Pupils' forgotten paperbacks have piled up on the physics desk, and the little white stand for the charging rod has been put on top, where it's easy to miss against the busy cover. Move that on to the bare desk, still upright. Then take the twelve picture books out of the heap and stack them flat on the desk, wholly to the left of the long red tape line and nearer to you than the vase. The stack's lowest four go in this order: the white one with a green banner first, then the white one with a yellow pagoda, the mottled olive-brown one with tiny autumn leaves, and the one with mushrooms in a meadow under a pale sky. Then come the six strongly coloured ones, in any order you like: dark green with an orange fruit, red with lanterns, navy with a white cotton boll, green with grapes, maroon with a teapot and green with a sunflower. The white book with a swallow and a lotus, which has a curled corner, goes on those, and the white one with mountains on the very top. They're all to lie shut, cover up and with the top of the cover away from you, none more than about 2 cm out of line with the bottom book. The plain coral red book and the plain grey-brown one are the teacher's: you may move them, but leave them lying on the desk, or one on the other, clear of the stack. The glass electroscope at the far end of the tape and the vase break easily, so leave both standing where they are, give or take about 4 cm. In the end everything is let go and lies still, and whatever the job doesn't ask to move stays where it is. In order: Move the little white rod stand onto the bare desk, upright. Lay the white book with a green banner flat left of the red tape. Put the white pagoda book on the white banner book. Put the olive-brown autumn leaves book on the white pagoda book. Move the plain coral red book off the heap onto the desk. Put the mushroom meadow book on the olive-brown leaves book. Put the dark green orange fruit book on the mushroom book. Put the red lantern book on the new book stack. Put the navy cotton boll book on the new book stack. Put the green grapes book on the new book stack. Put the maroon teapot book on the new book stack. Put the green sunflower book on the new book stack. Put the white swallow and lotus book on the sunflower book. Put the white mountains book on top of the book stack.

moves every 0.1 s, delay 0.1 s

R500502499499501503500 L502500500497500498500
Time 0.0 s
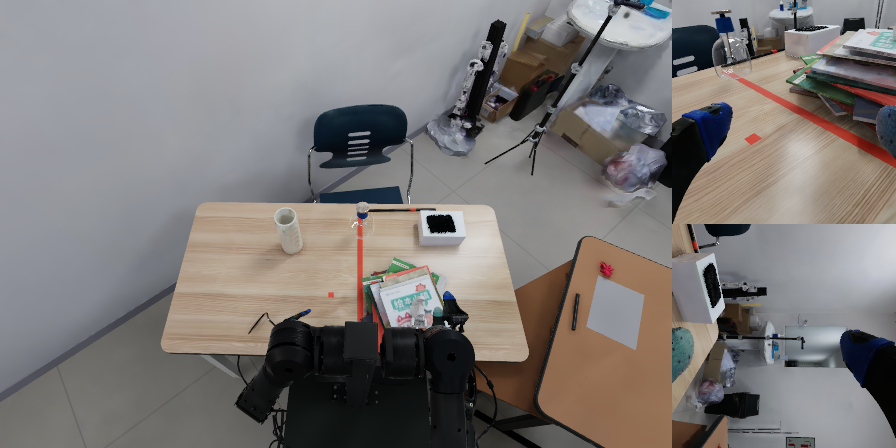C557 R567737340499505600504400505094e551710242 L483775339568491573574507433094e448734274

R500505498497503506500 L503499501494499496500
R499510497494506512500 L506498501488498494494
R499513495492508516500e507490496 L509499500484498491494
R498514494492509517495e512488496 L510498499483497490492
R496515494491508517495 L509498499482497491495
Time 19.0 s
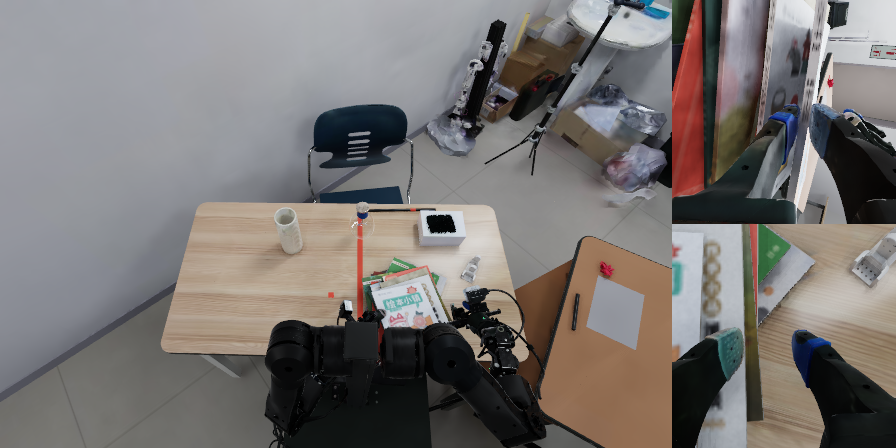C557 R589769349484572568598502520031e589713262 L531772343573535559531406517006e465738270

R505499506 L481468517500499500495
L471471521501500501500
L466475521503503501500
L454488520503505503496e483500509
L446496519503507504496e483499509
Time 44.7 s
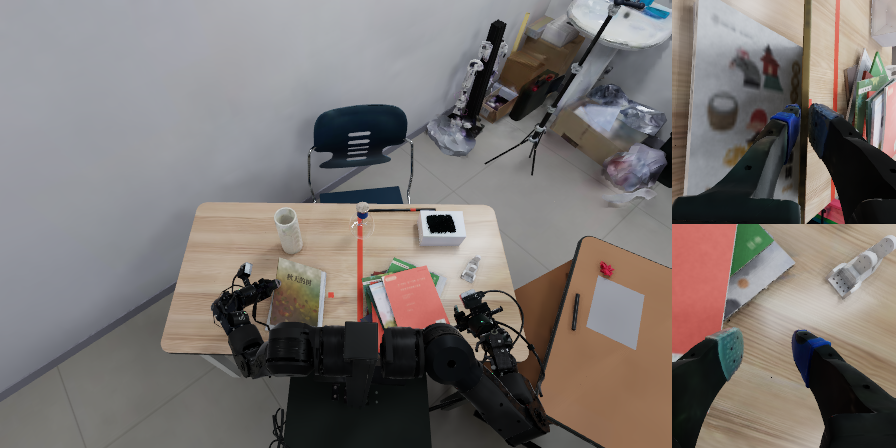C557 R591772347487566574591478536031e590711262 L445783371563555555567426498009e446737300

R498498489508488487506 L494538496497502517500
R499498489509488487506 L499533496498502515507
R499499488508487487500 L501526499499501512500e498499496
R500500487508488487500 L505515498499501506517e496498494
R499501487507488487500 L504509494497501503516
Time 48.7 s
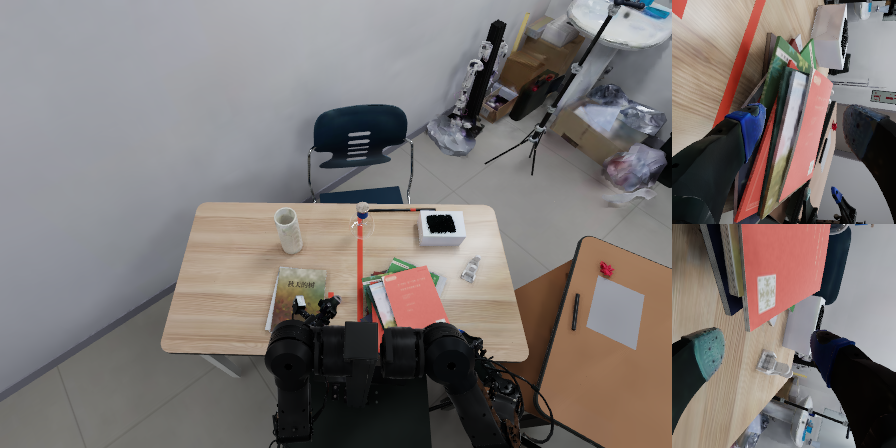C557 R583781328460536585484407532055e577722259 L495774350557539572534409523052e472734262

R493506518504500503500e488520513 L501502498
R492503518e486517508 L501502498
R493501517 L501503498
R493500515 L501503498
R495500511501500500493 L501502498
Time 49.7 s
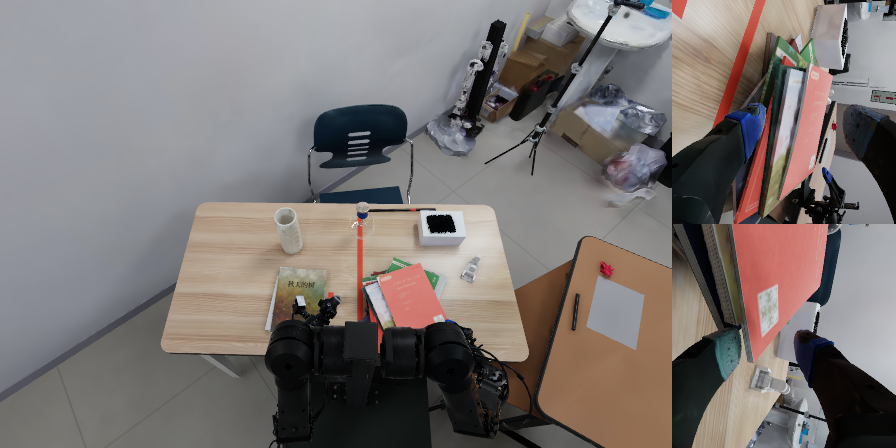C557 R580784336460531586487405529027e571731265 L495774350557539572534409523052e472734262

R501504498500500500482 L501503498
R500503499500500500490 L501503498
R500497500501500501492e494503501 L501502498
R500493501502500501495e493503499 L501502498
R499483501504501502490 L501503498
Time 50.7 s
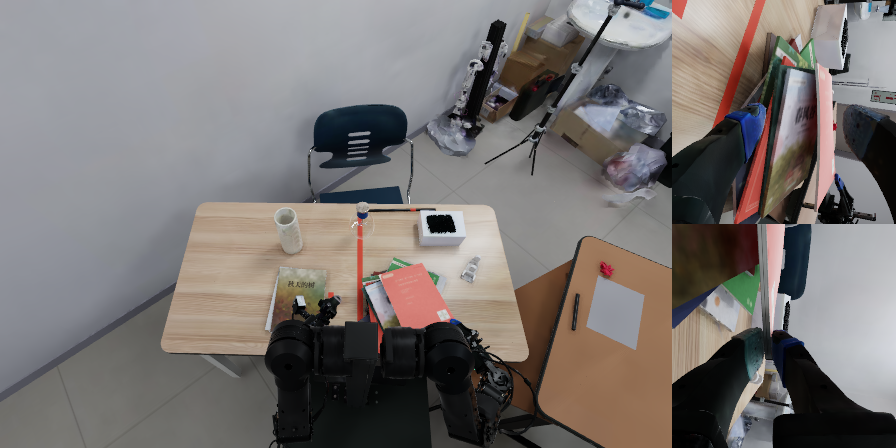C557 R582770335462520590493402519004e569729261 L495774350557539572534409523052e472734262

R542479490501515502500 L501502498
R550491486497516503500 L501502498
R556498484495517503496 L501503498
R560498484495518503496 L501503498
R558501485493516502496 L501502498
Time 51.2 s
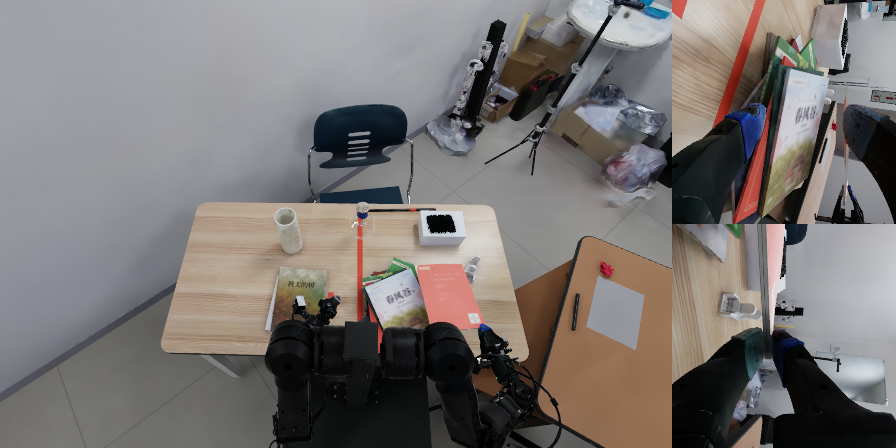C557 R605765329486523596504403523005e571726259 L495774350557539572534409523052e472734262

R557504486491514501496 L501502498
R551510489487508501496 L501503498
R546514491484504500496 L501503498
R532510496488501499496 L501502498
R519507498493500500496 L501502498
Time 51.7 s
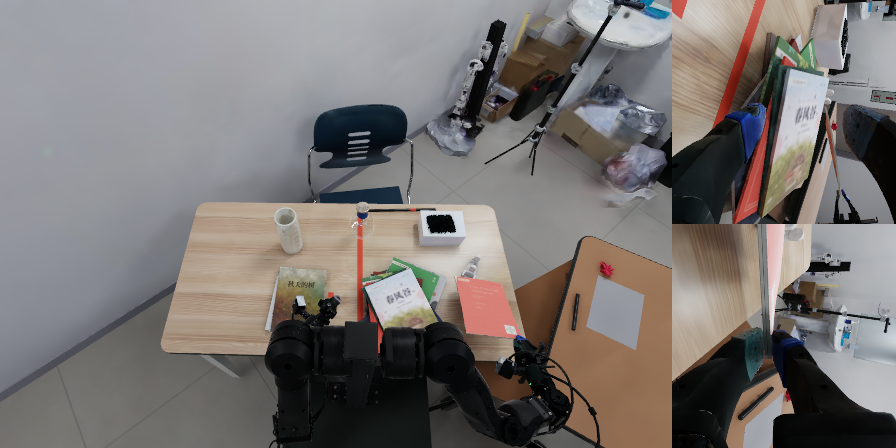C557 R629771322498544590509411544005e582723264 L495774350557539572534409523052e472734262

R508503500 L501503498
R503499501 L501503498
R501498502 L501502498
R501498501 L501502498
R501498501 L501503498
R500497502 L501503498
R500497502 L501502498
R501498501 L501502498
R501498501 L501503498
R501498501 L501503498
R501498502 L501502498
R501498501 L501502498
R501498502 L501503498
R501501502501501499506 L501503498
R502505502 L501503498
R504512501500503498500 L501502498
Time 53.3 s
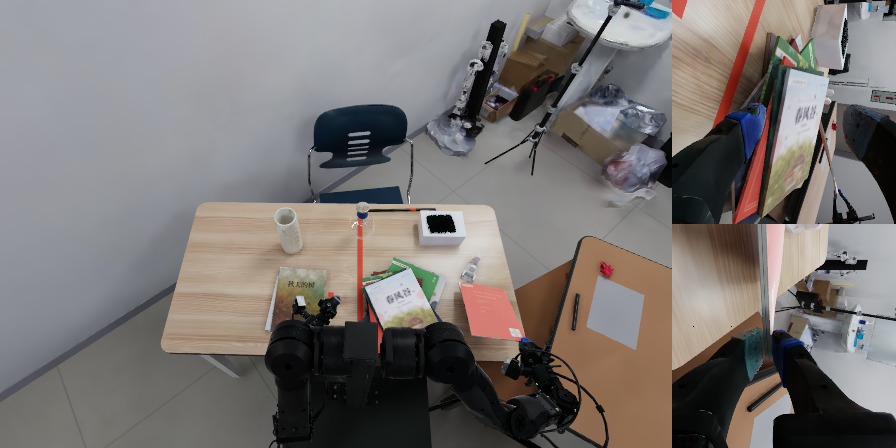C557 R630773322498547588510412547005e585722267 L495774351557539572534409523052e472734262

R506519500499504498500 L501502498e488499499
R505523498495504499500 L501502498e487499499
R503526495489503501500 L501503497
R501530491483501502508 L500503498
R499532488479500503500 L501502498
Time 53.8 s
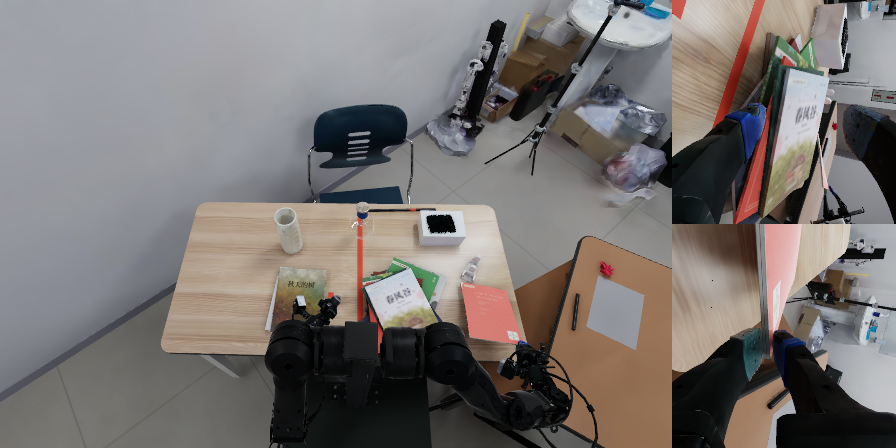C557 R631784321502557582512418556008e587724272 L495774350557539572534409523052e469734262

R499531490478500503514 L501502498
R499529493478500503500 L501502498
R500521498484500502513 L500502498
R502513502488499501506 L500502498e494499500
R503505503493500501521 L500502498e493499500
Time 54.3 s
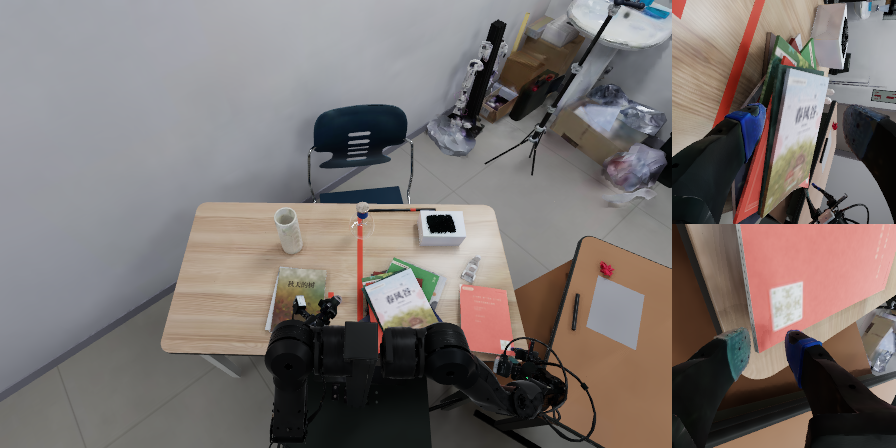C557 R630797317497579561516440578023e589724276 L495774351557539572534409522052e469734262

R504499505498500500518 L501503498
R503496505500500499527 L501502498
R502494504500500499519 L501502498
R501490500500500499527 L500502498
R501488494500500499518 L500502498
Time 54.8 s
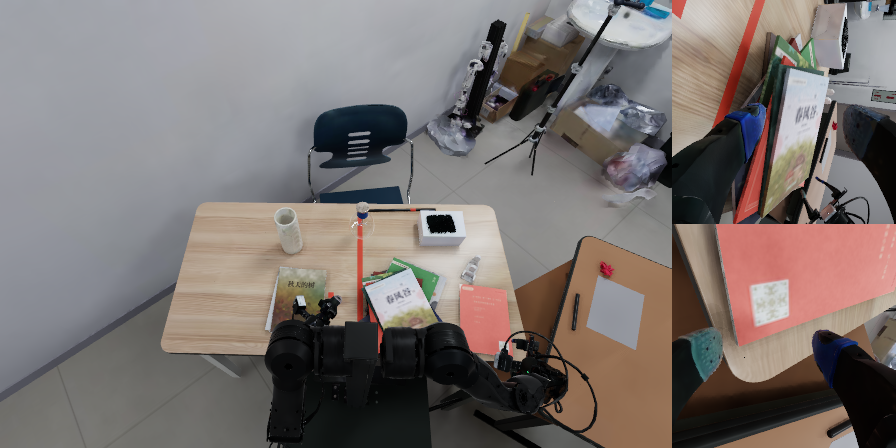C557 R631796319497582558517444581062e590723276 L495774350557539572534409523052e467734262

R499478493499500500519 L500502498
R496471494499501501510 L500502498
R487471504500504505500 L501502498
R478477511500507509495 L501502499
R472482517501509512495
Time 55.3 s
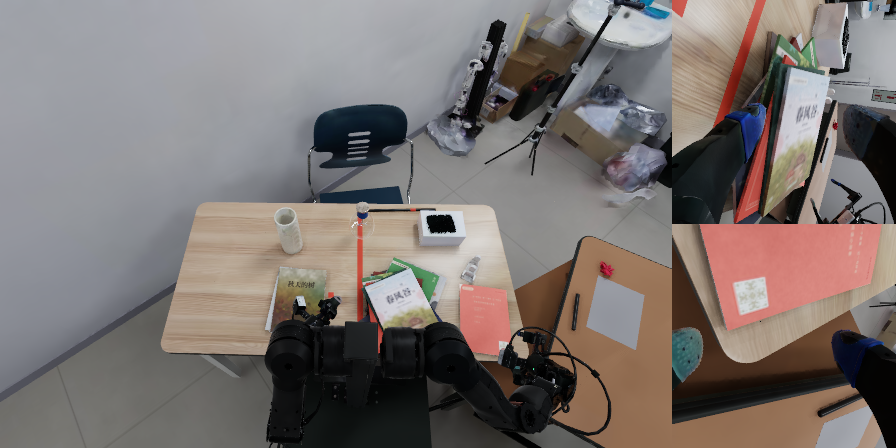C557 R627784320495582557527446580082e588718266 L495775350557539572534409523052e467734262

R471485519501510513493
R479491514501507509493
R479491514501507509493e497498495
R475490517500510512493e496500495
R477493512499506510493
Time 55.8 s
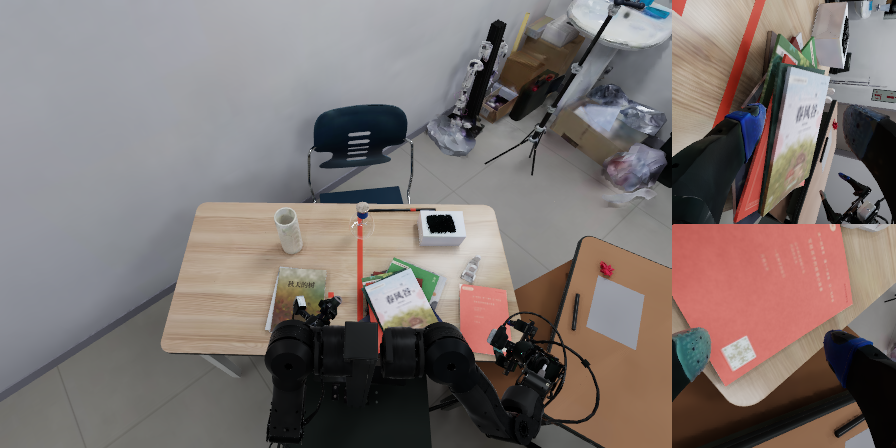C557 R616778328488579560551453572071e584719262 L495775350558539572534409523052e467734262

R477495513500506509493
R473494517500509511493
R472495515500506510493
R472500511498505509493
R470501514499507510493
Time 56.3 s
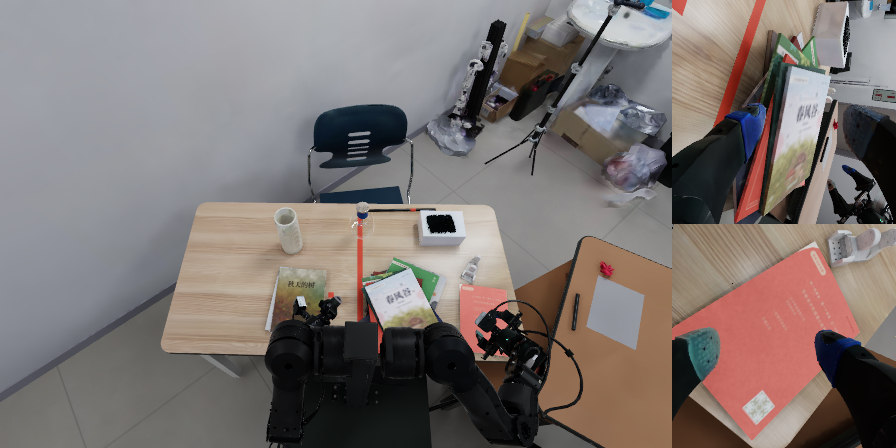C557 R605776336484576563568462563059e584718261 L495775350558540572534409523052e467734262

R467500516499507511493
R466499517500507511493e497506502
R465499519500507511493
R466499518500508511493
R466498520501508511493
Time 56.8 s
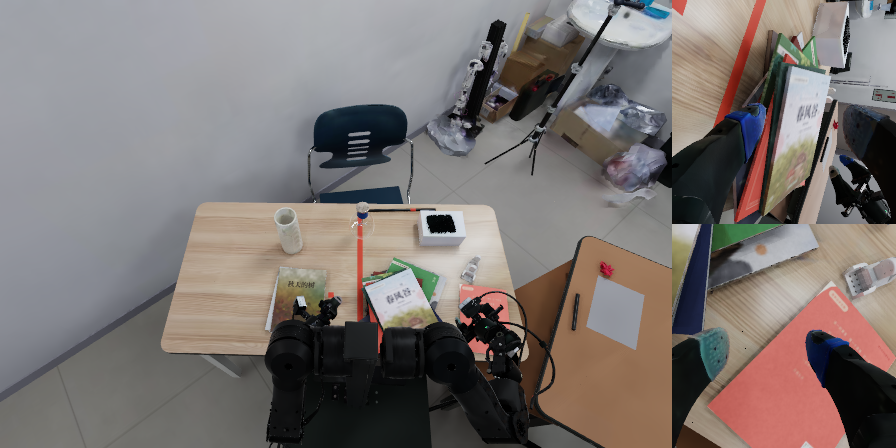C557 R590776345479573565582477553047e582721262 L495775350558540572534409523052e467734262

R465498520501508512493e500506506
R466498519501508511493e505501507
R466503516499506510493
R465505517500507511493
R469504515500507510493
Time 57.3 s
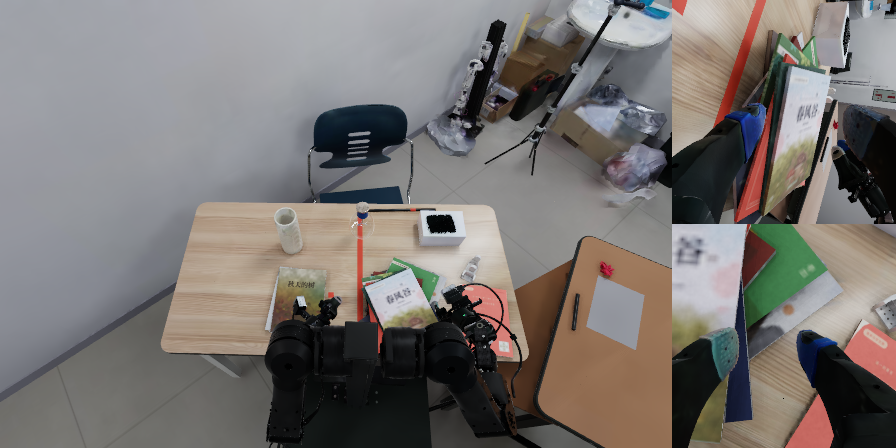C557 R574776354476568570592492539035e579726265 L495775350558540572534409523052e467734262

R477513509500504506495e495509508
R483521506500502504500e497507509
R490523501
R498518501
R496511499
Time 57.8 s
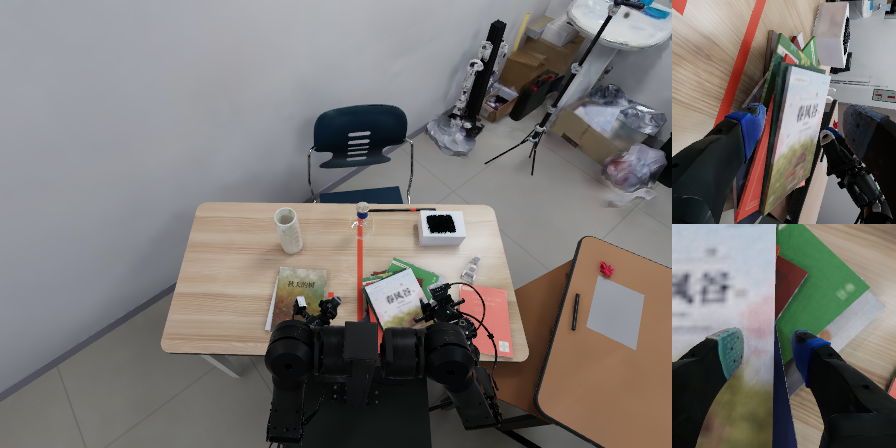C557 R567783358474565571593498536031e576731269 L495775350558540572534409523052e467734262

R491507496
R485504494
R482504492
R480505489 L503502500
R479505488 L506505501
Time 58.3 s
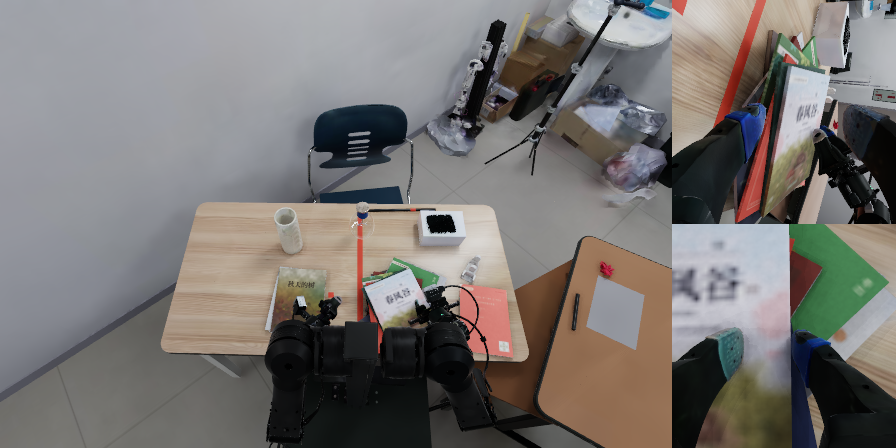C557 R562785357476565572594497534031e573732268 L495775350557540571535409523052e468734262

R479505489 L515510502500498499505
R482505490 L520512503501496498505
R486505491 L520510503501497498500
R491504493 L516509503500497498500e498504505
R493503493 L513506504e493504506
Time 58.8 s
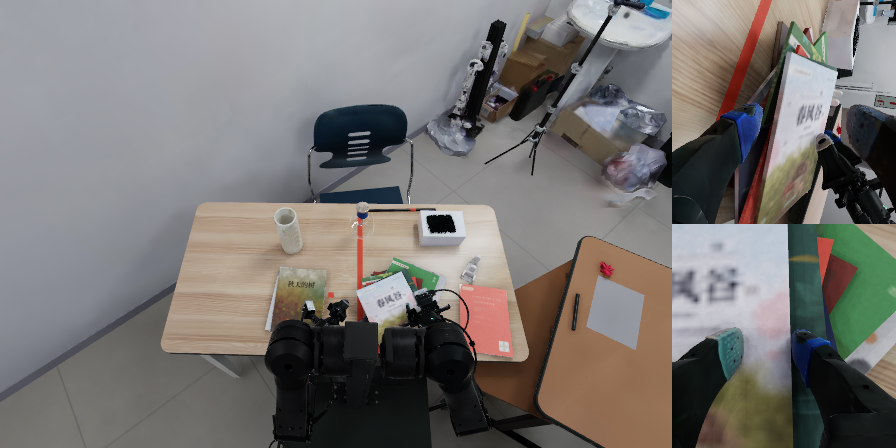C557 R556786355475564572594497535031e570732266 L503781350554539575532409525056e471735263

R495503494 L511507501501500500500
R495503495 L507506502
R496503495 L507504502
R495503495 L507502503501499499500e495502504
R496503495 L505501502e492502504
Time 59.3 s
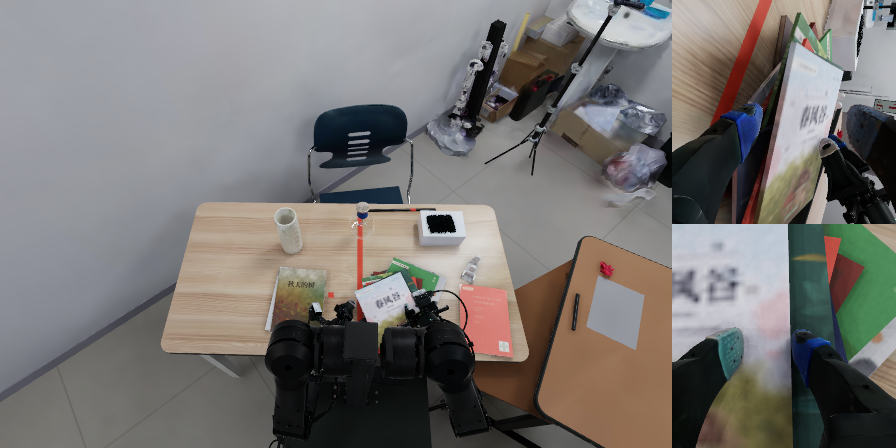C557 R555786354475565572594497535031e570732266 L507784350553539575531409526056e471736265

R497501495 L505502501500500500505
R498498496 L504503501500499500505
R499498496 L503501502
R499499497 L502500501e494501503
R500501497 L501498502e493501503
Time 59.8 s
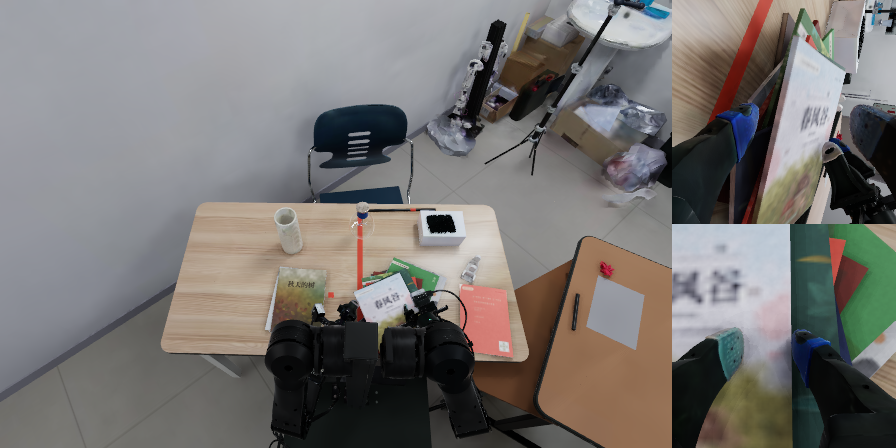C557 R554785354474565572593498535031e570732265 L508785350552539576530408526060e470737266

R500501497
R500501497
R500501497
R499501497
R499502497
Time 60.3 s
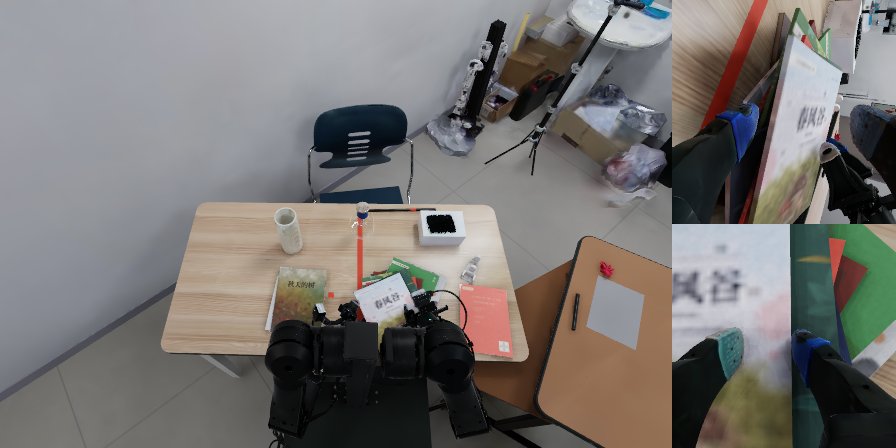C557 R554785354474565572593498535031e570732265 L508785350553539576531408526060e468737266

R500501498
hold
hold
hold
R500501498
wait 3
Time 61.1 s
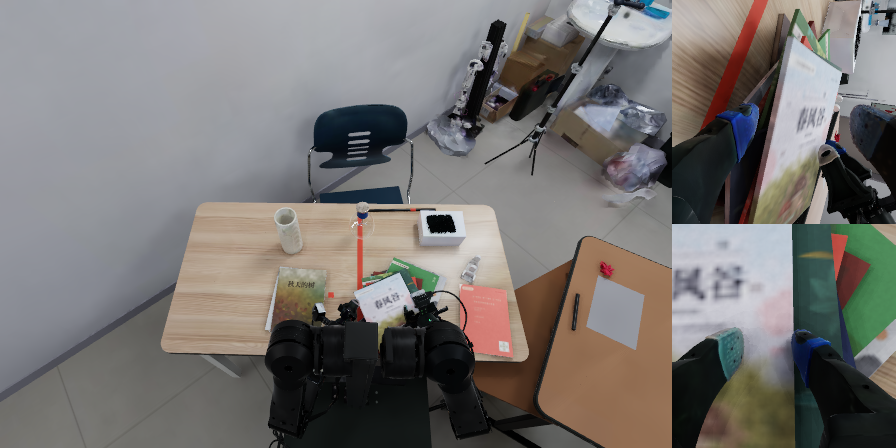C557 R554785353474566571594498535031e570732265 L508785351553539576531408526060e469737267

hold
L503504499
L506507499
L513510500
R500501500 L517509503
R500502500 L520505508
R500503500 L519500512e503507514
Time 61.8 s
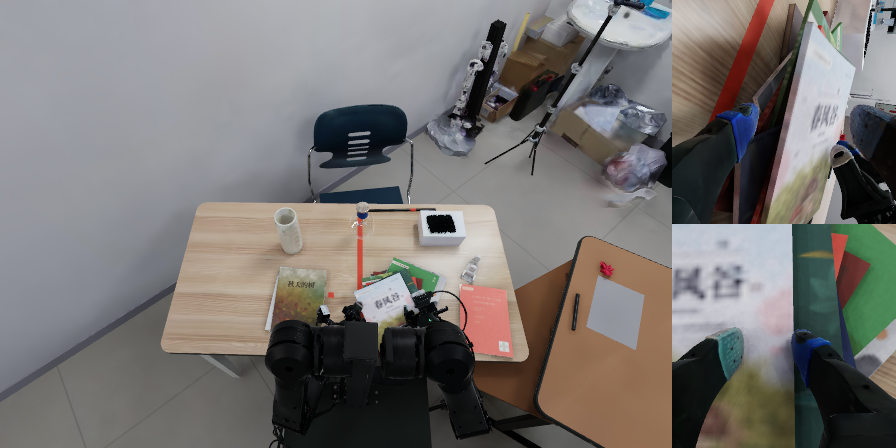C557 R554785353474566571593498535031e570732265 L513789351552540575532409526060e470739269

R500502501 L517497514e500507515
R500502501 L515498512
R501500501 L509498507501501500493
R502498500 L506497503501500499493
R515486500 L503494500501500498479
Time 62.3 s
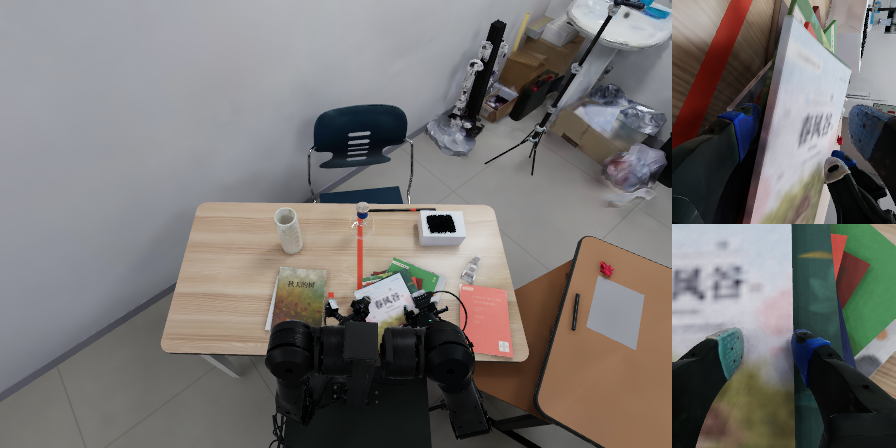C557 R555786353474565571593499535031e571731265 L518789355552539576531408525055e471741274

R527476500 L502491500501500498483e494499499
R542475503500503498500 L501488499502500498472e492499498
R548480504498504499500 L501489498502501498481
R552490510495509499500 L499488499502500498477
R552497515494513498500 L498487498501500498486
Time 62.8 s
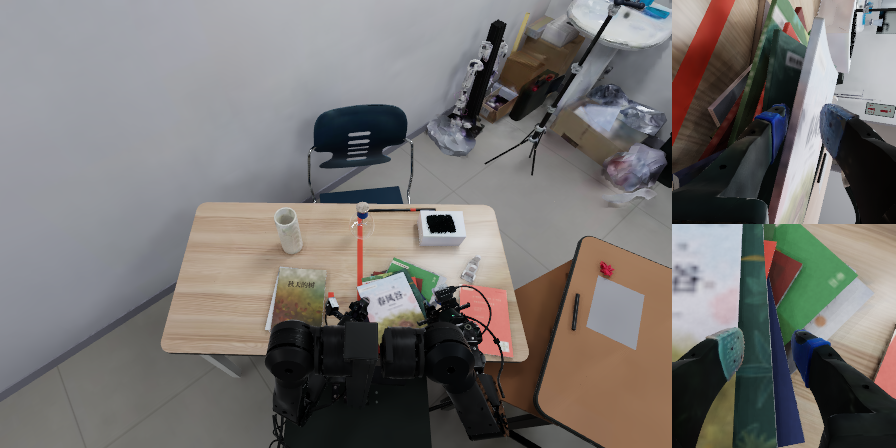C557 R574776354478568570595500530031e578727265 L518784356553536577529407523015e469740273

R536500513495511499500 L494477498501500498486
R523499510498508499500 L489468498500500499491
R509500505499503500500 L482463499501501500492
R504500502 L477463501501501500494
R503499502 L465476506501504502500
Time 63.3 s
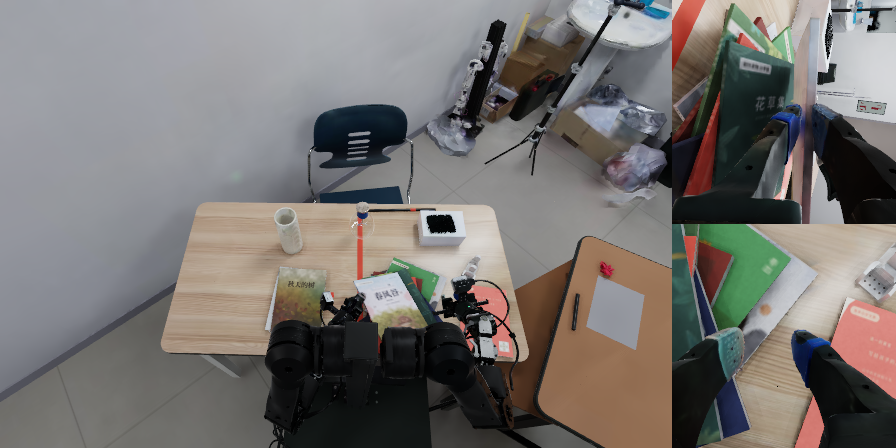C557 R584776357486572568598500519031e581728268 L512771356554536576529407523006e464738270

R502500501 L458484512503507502495e482497503
R502500501 L446496517503508505495e480499510
L444497521504508504495
L443500521503509505495
L442500522503509505495
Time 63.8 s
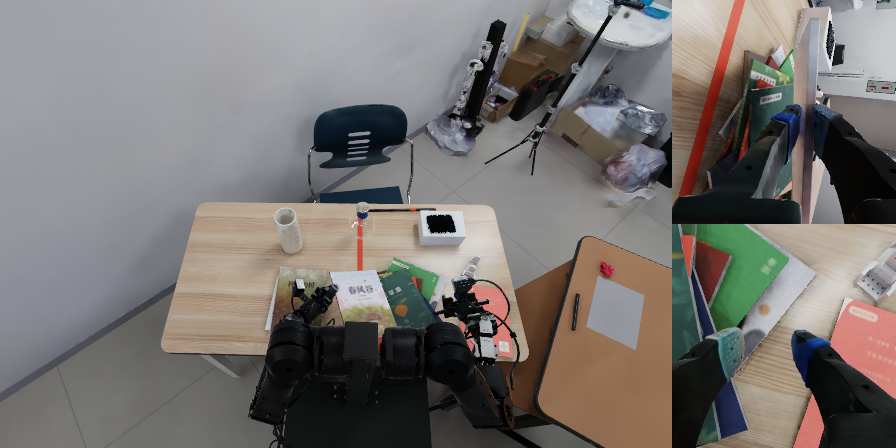C557 R584776356486572568598501519031e581727269 L492769361563537568535408518006e455737274

L442498524504508504495
L443498525504507504495
L443497525504508504495
L442497525504508504495
L447498523504506506495
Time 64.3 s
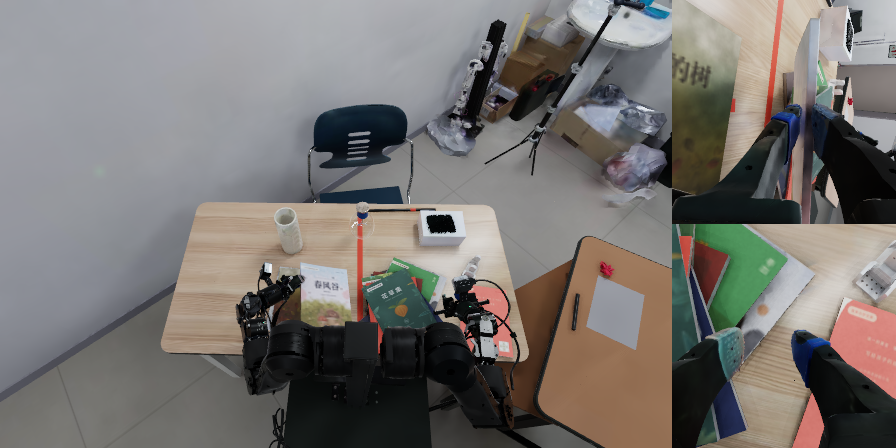C557 R584776357486572568598500519031e581728269 L463772372572541556546411507006e450739292

L453498521503505509495
L468500513502503511495e492492526
L480502508501500512495e501498513
L494499506502499505495
L502498503
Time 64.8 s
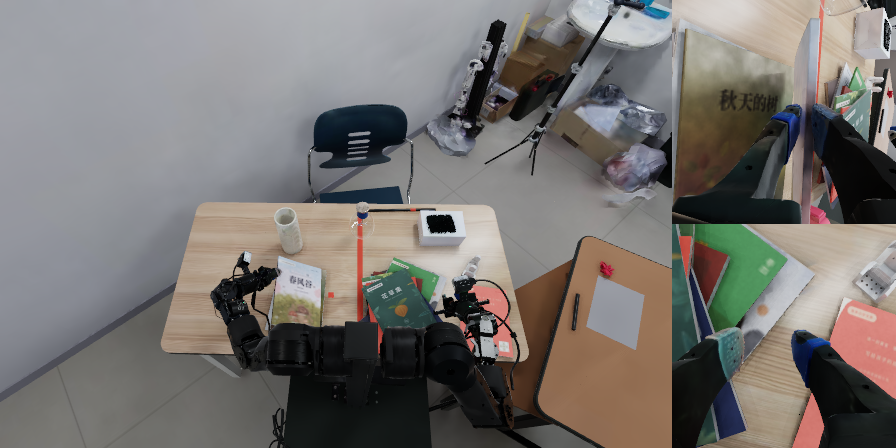C557 R584776357486572568598500519031e581728269 L448774377566552553560420503006e445736304

L503498502
L502499501
L502498501
L502498501
L502499501
L502498501
L502499501
L502498501
L502498501
L502499501
L502499501
L502502502501500499507
L502506502
L500514503501500501500
L499520504502500502500
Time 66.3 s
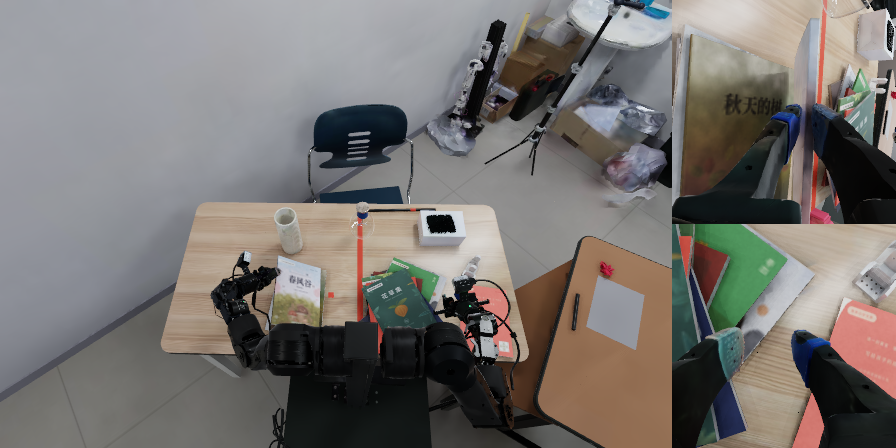C557 R584776357486572568598500519031e581728269 L447776378566552554562421501006e445736306

L495525504501500507500
L491529502499500512500
L491533498498501516509
L493536496497501518500
L496532495497501515514
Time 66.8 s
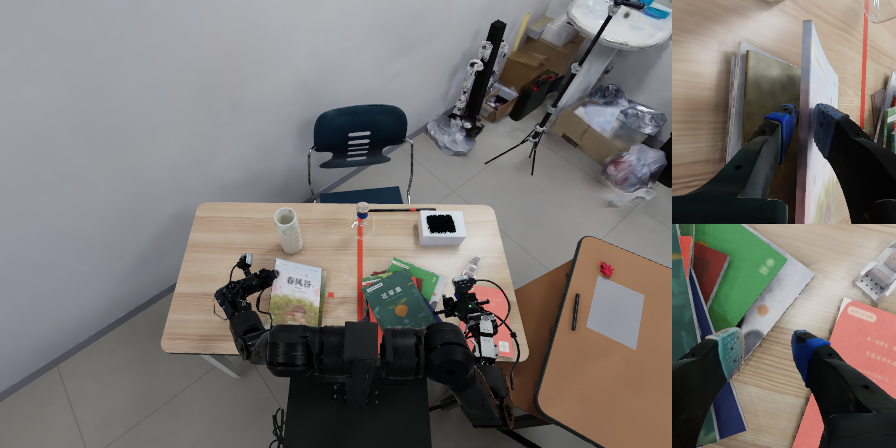C557 R584776357486572568598500519031e581728269 L442787381553562558576435500015e445735309

L500529494497502512500
L505517495498501506517
L508505498500501502510
L510498499500501500523e497500491
L510497498500501499518e496500490
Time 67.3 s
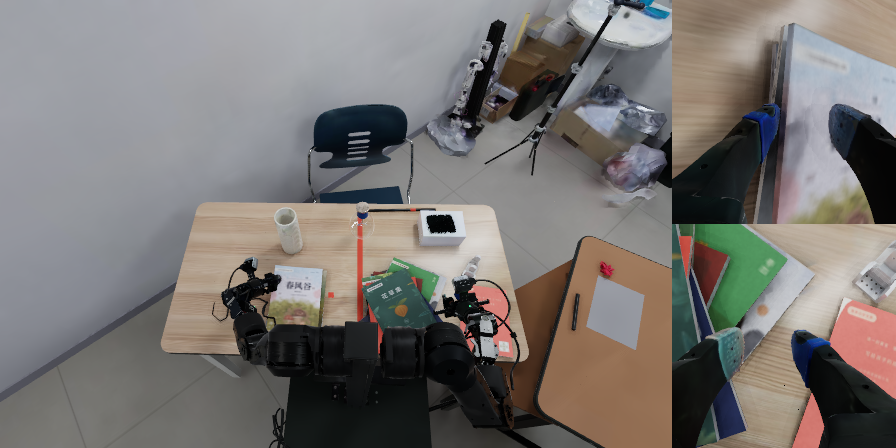C557 R584776357486572568598500519031e581728269 L442794380545569556583445501037e446736308

R494500501501498500500 L502494496500502500526
R488501502502496500500 L494492496499500501518
R475501503503492501500 L495485496499500500520
R464502504504488502500 L497479496500500499512
R464502504504488502500 L498480496500500500507
